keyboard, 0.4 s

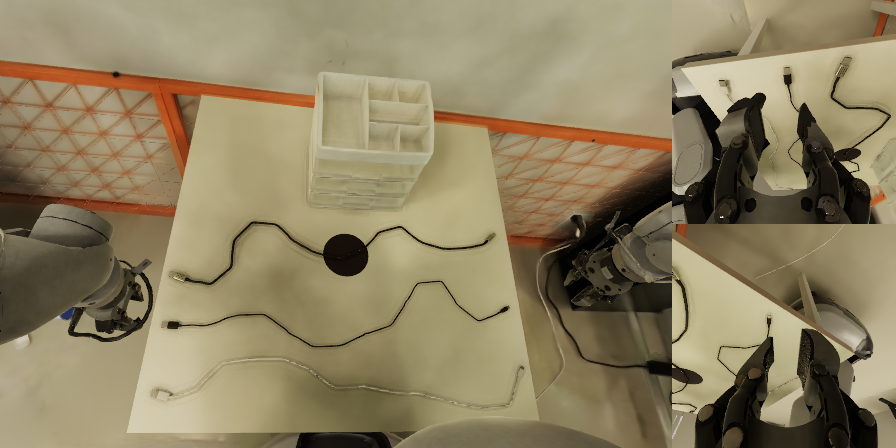R 581 720 245, 0 100 0, 56 0 -83, 24. L -248 721 175, 0 100 0, 13 0 99, 29. Camera 863, 12 89 44, 99 -14 0

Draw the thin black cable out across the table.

esc
